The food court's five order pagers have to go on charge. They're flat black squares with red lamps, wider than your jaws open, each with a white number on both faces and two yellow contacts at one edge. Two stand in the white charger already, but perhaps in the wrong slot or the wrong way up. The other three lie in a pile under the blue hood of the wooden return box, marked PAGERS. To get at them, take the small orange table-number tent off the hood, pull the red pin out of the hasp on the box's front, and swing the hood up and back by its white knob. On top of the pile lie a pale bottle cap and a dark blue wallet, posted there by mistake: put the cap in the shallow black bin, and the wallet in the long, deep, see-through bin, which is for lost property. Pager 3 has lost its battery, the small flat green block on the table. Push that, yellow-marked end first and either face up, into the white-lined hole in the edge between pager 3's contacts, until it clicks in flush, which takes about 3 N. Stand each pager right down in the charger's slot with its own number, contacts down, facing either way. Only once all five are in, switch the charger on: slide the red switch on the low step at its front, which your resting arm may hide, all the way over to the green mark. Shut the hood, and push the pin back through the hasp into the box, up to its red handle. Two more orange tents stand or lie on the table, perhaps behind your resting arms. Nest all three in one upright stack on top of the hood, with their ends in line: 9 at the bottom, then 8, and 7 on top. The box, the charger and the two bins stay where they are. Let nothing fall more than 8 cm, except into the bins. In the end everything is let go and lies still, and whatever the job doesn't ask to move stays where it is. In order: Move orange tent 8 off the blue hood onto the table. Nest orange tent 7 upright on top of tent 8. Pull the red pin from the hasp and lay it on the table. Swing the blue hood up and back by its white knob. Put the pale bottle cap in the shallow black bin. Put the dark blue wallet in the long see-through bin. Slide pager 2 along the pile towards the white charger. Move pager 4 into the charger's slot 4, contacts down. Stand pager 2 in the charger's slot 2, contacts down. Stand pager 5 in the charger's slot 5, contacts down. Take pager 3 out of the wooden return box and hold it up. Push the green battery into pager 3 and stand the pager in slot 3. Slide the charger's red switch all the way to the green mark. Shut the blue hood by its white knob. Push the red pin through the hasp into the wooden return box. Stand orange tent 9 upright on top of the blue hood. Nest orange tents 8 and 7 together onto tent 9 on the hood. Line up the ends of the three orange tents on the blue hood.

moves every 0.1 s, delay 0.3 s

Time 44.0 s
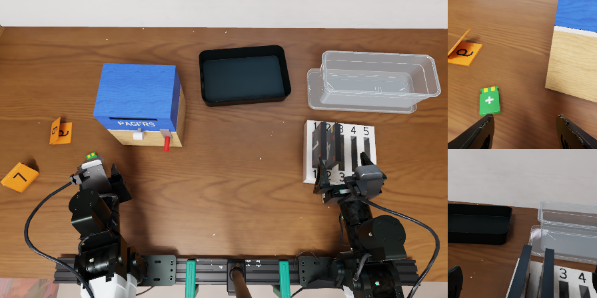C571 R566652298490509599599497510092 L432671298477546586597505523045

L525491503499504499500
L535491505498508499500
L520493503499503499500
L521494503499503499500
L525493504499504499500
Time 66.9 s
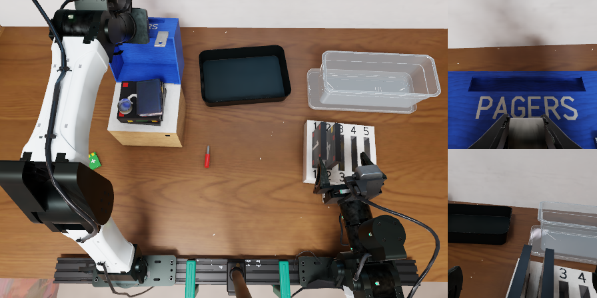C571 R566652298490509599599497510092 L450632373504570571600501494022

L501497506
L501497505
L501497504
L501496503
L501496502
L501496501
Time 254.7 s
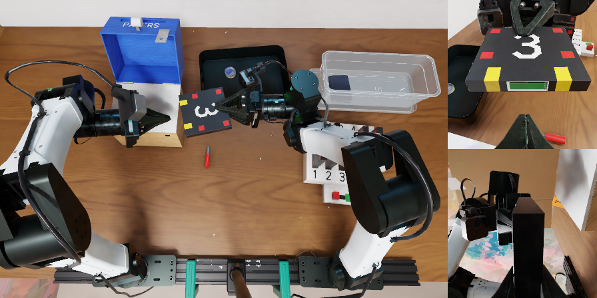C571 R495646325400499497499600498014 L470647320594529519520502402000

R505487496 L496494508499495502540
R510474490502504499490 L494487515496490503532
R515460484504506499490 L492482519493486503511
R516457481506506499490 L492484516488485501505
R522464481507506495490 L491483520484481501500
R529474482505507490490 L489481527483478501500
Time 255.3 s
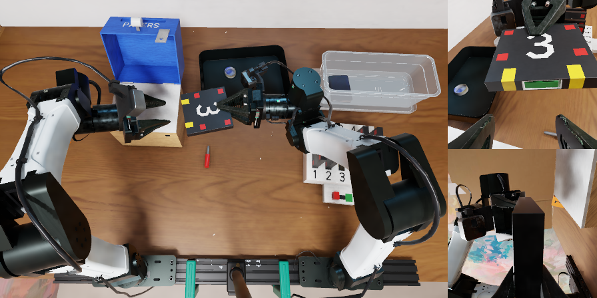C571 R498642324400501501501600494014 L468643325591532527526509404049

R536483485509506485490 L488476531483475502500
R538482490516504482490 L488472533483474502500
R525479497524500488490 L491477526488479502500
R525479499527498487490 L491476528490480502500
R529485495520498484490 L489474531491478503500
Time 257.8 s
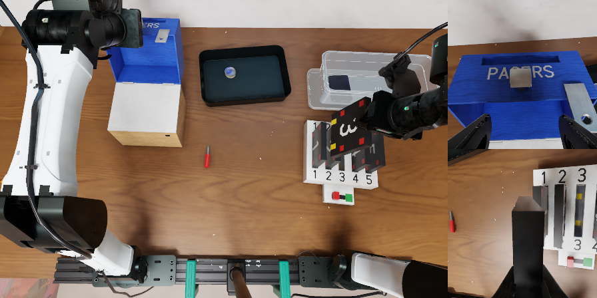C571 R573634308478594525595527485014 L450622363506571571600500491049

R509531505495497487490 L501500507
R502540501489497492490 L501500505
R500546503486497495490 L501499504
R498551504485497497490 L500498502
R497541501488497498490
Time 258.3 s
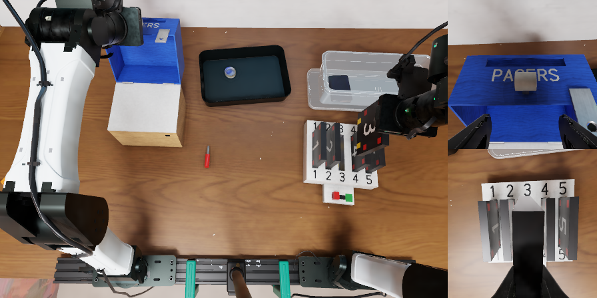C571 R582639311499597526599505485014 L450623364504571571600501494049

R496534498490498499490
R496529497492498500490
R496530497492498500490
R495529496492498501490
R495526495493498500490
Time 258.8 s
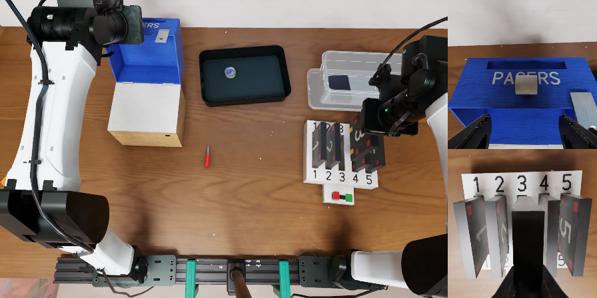C571 R583652314501599515599501485014 L449622365503570571600502494049

R495520495495498500490
R494519494495498500490
R494519494496498500490
R494520494495498500490
R494520493495498500490
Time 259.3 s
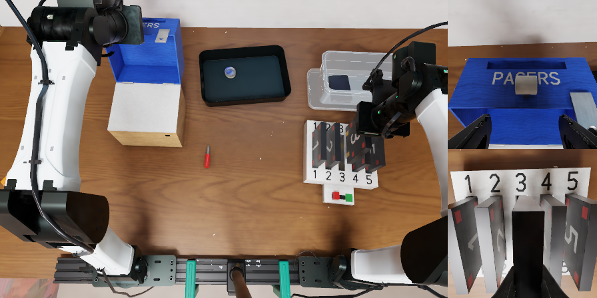C571 R583658314500599511599501485014 L449622365503570571600502494049

R494519494496498500490
R494516493495498500490
R494513493495498500490
R494512494496498500490
R494511494496498500490
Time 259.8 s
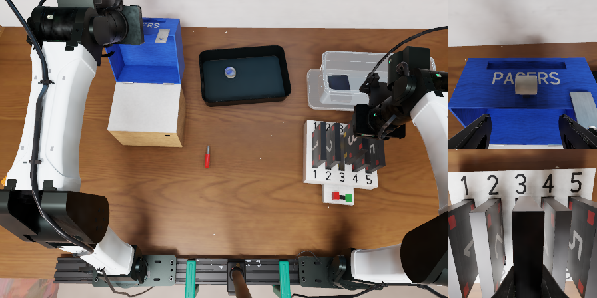C571 R583661315501599511599501485014 L449622365503570571600502494049

R494511493496498500490
R494511493496498500490
R496509495496499501490
R498505497
R499503499
hold
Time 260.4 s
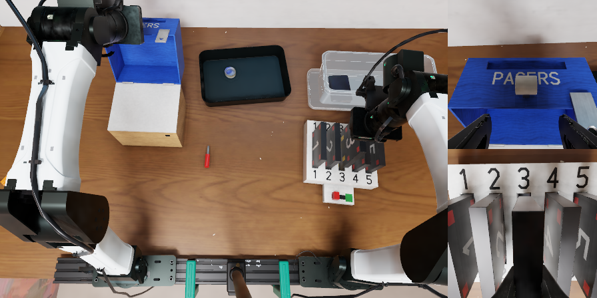C571 R582663313500600508599501487014 L449622365503570571600502494049

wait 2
R499502499
R500503499
R500504499
R500504500
R500503501
R501501502
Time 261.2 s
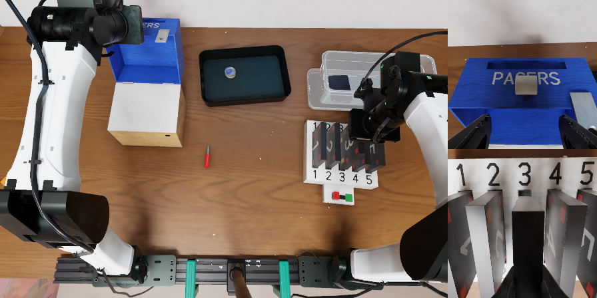C571 R582665313500600507599501487014 L449622365503570571600502494049

R501500502
R501500502
R501500502
hold
R500501501
hold
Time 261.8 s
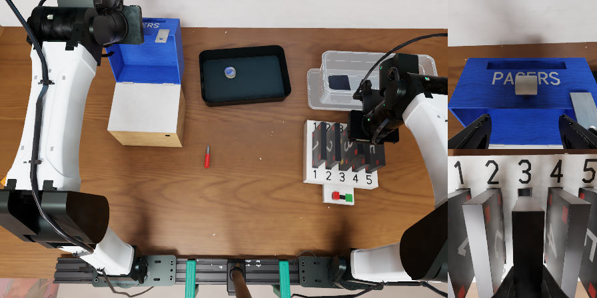C571 R582665313500600507599501487014 L449622365503570571600502494049

R500503500
R500505500
R500506500
R500505500
R500503500
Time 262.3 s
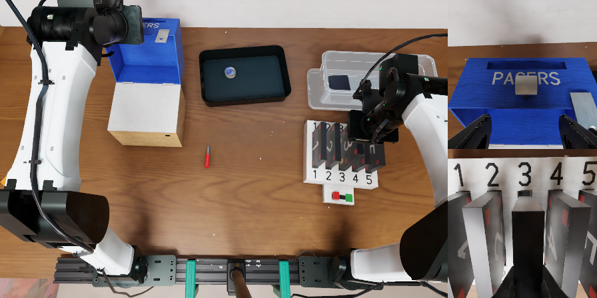C571 R582666313500600507599501487014 L449622365503570571600502494049

hold
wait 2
R500502502501499499490
R499503504502499500490
R499504504502499500490
R499504504502500500490
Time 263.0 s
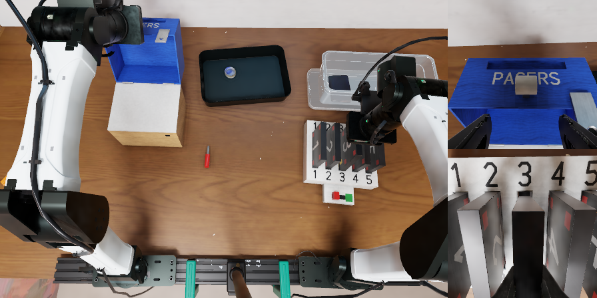C571 R582668313500600508599501487014 L449622365503570571600502494049

R499505503
R499505503
R499504502503500500490
R499505501505499499490
R499504499506500499490
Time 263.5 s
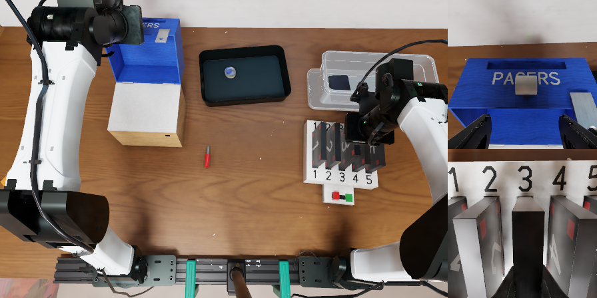C571 R582670313500600509599501487014 L449622365503570571600502494049

R499502497508500499490
R499502498506500499490
R499501498505500500490
R499499498505500500490
R499501498504500500490
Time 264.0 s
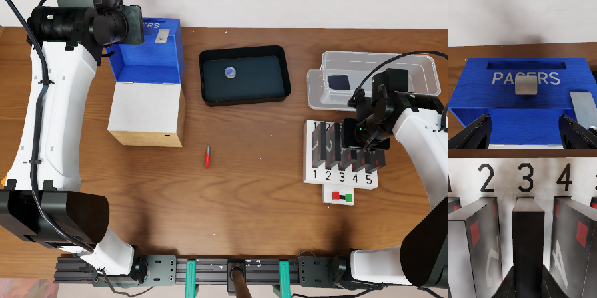C571 R582675313501599513599501487014 L449622365503570571600502494049

R499503498
R499502498
R499502498
R500502499
R500502499
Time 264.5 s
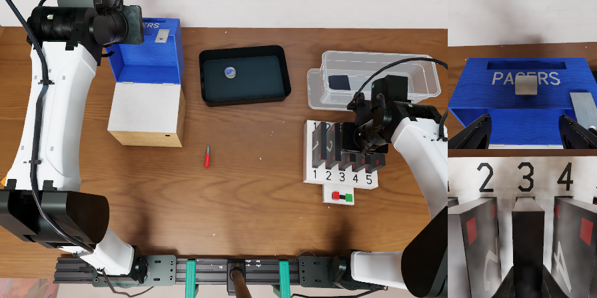C571 R582675312501599517599501487014 L449622365503570571600502494049

R500502499
R500502499
R499502499
R500502499
R500502499
R500502499
R500502499
R500502499
R500502499
R500502499500500500514
R500502499500500500511
R499501499500500500508
hold
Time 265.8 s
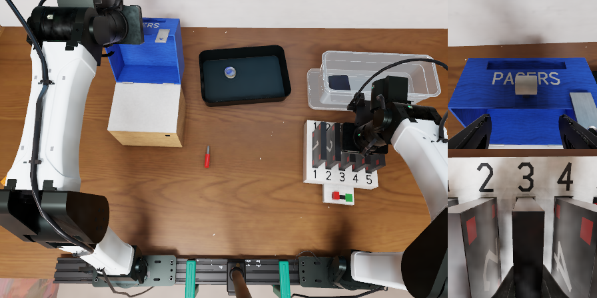C571 R582676312501598518599501487016 L449622365503570571600502494049

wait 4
R500489500
R500479499
R500459499502499499500
R501440504507498498500
R499447495511493496500
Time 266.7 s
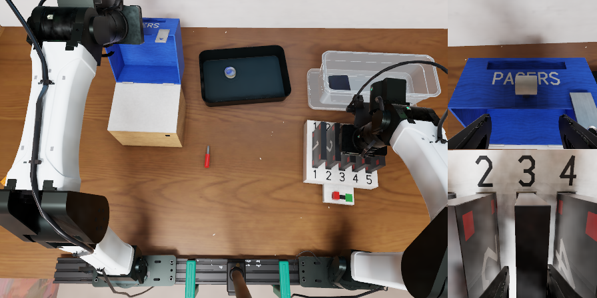C571 R581677309501599513599501487025 L449622365503570571600502494049

R498464482512488495500
R496482469508485494500
R494498460505482493491
R493505458504480492491
R495505467504483493486
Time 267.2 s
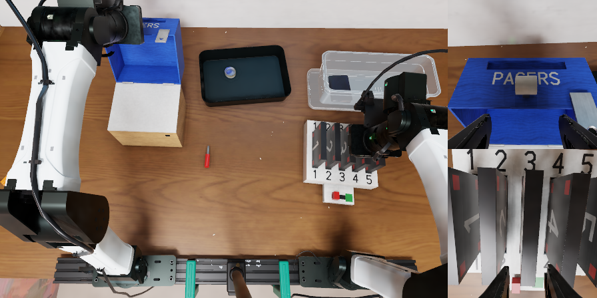C571 R579662301502598522600498498022 L449622365503570571600502494049

R493510475506481493488
R490518477506479492492
R487525474506476491500
R487526476506476490500
R487526477506476490500
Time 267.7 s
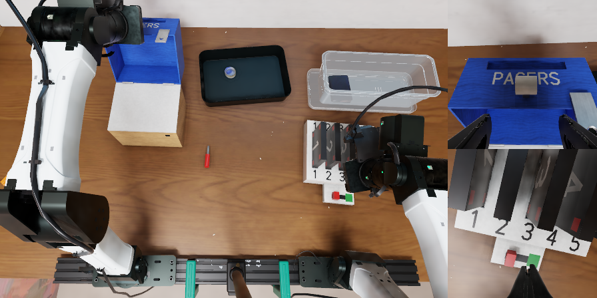C571 R576666289504596528598490520000 L449622365503570571600502494049

R487527477506476489500
R491527484506480491500
R494528491505484492500
R499529501502491494500
R502531507500496497500
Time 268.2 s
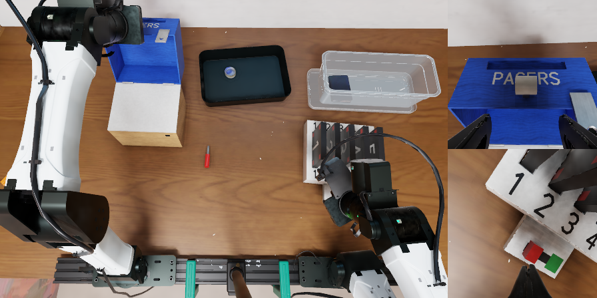C571 R569678279503592538584477549000 L449622365503570571600502494049

R504527509
R504526505497500499500
R504516501
R504508499
R504503499
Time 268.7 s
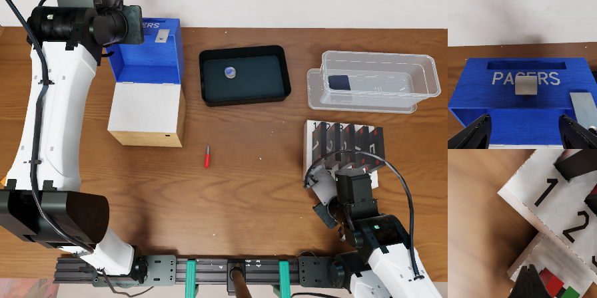C571 R568689282503591542578472555000 L449622365503570571600502494049

R503502500
R503502499
R503502499
R502501499
hold
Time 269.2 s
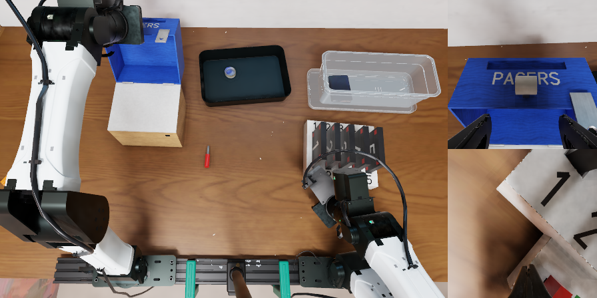C571 R569691282504591541578472556000 L449622365503570571600502494049

R501501500
R503500500
R507500499
R510500499
R512500498500497501500
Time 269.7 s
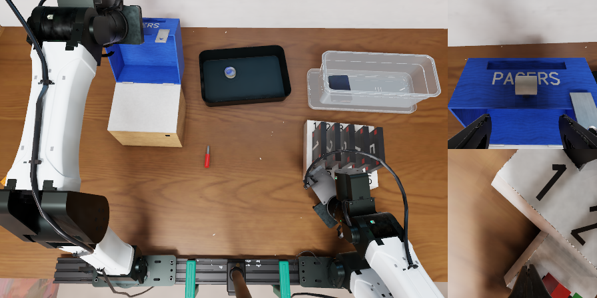C571 R570692282505591540579472554000 L449622365503570571600502494049

R514500498500496501500
R515500498500496501500
R514500497500495501500
R511500498500495500500
R511501498499495499500
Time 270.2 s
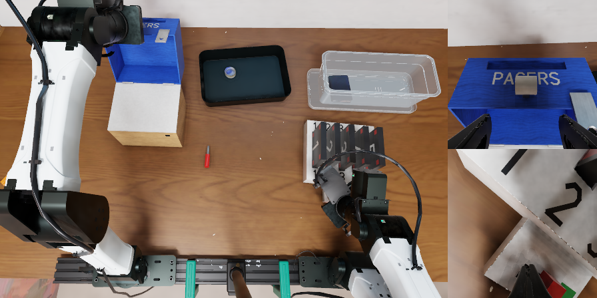C571 R576692282503592540581474553000 L449622365503570571600502494049

R511501497499497497500
R510500498499499496500
R510500498498501494500
R510501498498502494500
R506500498498502494500
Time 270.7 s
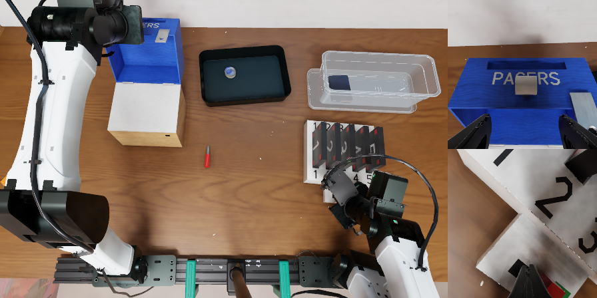C571 R577691282495590542579478557000 L449622365503570571600502494049

R502501499498502494500
R499494496498502494500
R494487493498503496500
R494469488500504498500
R495451491504503500500
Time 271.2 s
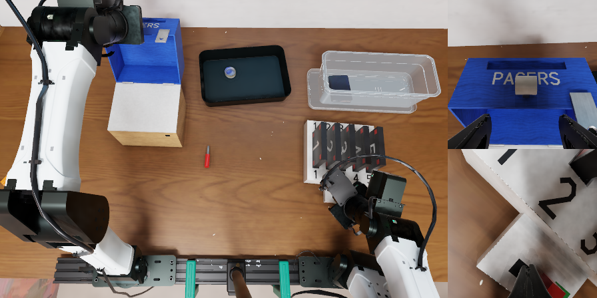C571 R576692280499592538577477559000 L449622365503570571600502494049

R497446500508503500500
R497452504509501500500
R497469505507501501500
R497479506506500501500
R497485507505500501500
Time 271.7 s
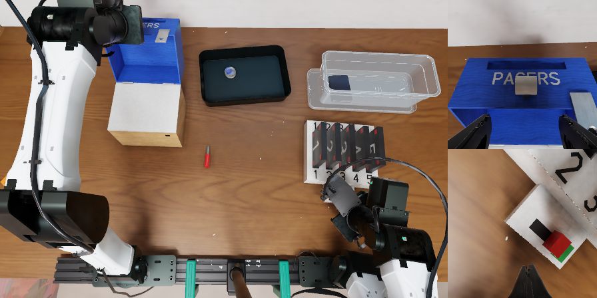C571 R575680273502593536578476557000 L449622365503570571600502494049

R497486507504500501500
R497486507504500501500
R497486507504500501500
R497489505503500501500
R497494503
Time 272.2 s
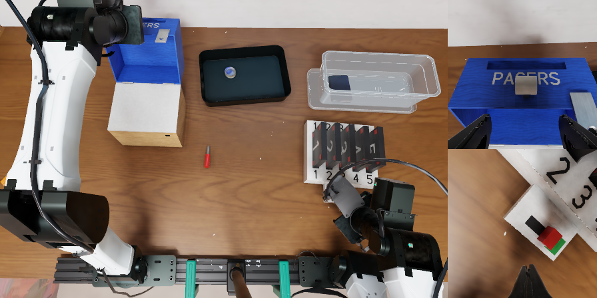C571 R575678273502593538578475557000 L449622365503570571600502494049

R498497501
hold
hold
hold
hold
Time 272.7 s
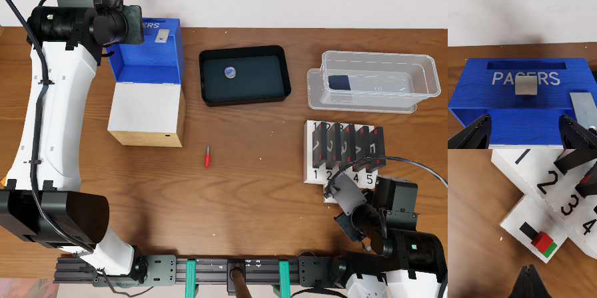C571 R575676274502592540579474556000 L449622365503570571600502494049

hold
L500509509
L501515516
L501518516
L501524516497500500500
L501522516
L501518515
L501517512
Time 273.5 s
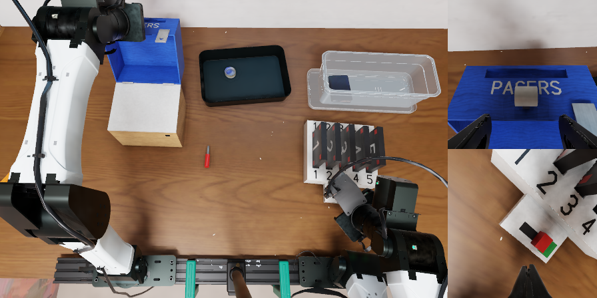C571 R575676274502592540579474556000 L450625369503569572600502494049

L501514511
L501512510
L501512510
L501511511
L501511511
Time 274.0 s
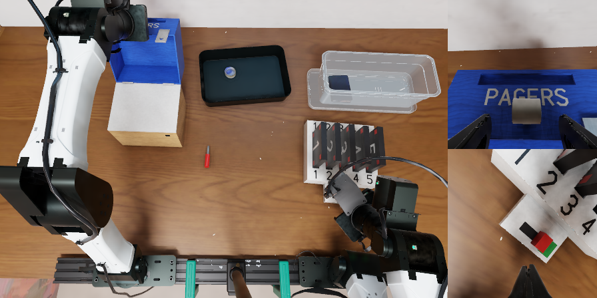C571 R575676274502592540579474556000 L450629372503569572600502494049

L501508509
L501504508
L501501506
L501501506
L501501506
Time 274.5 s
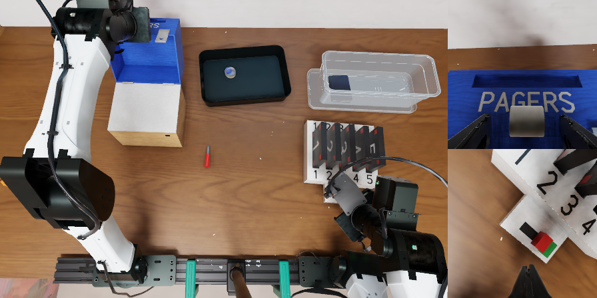C571 R575676274502592540579474556000 L450633374503570571600502494049

L501501505
L500500505
L500498503501500499495
L500497502501500499495
L500498501501499500490
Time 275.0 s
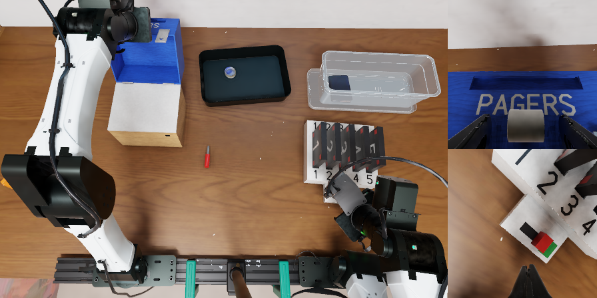C571 R575676274501592540579474556000 L450634375503571571600502494049

L499499501500499500490
L499500500500499500490
L500500499500500500490
L500501499499500500490
L500502499499500500490
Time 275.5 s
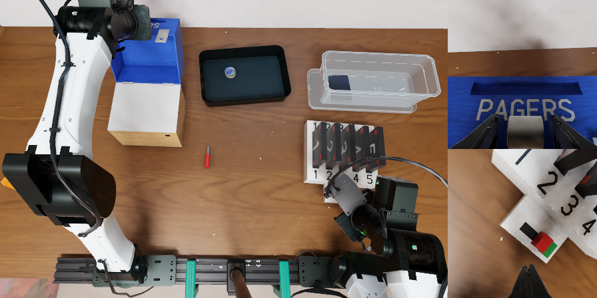C571 R575676274501592540579474556000 L450632376503569572600502494031

L500501499499500500490
L500501499499500500490
L500501499500500500495
L500501499500500500495
L500501499499500500495
